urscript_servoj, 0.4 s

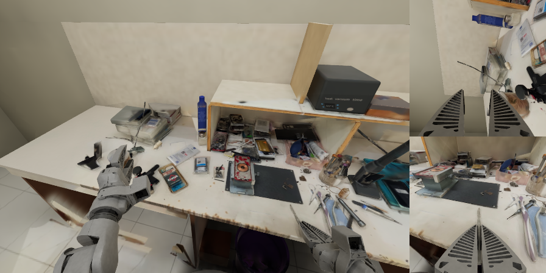R joints -115 -18 18 -136 23 -16 2, 344 -332 17, 84 4 -54, 5 -100 0, 5. L joints 93 27 11 -145 76 40 -8, 487 302 233, 98 19 -9, -7 -12 -99, 57. Base. Camera 52 25 633, 81 0 -59, 0 -100 0
servoj([-2.0093, -0.3097, 0.3181, -2.3677, 0.4100, -0.2802, 0.0417]) # right
rq_move(244) # right
servoj([1.6219, 0.4707, 0.1877, -2.5255, 1.3296, 0.6986, -0.1476]) # left
rq_move(133) # left
set_base([0.000, 0.000, 0.0000])

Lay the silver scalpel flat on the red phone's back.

servoj([-2.0193, -0.3157, 0.3624, -2.5396, 0.4717, -0.4437, -0.0153]) # right
rq_move(255) # right
rq_move(130) # left
set_base([0.000, 0.000, -0.0006])
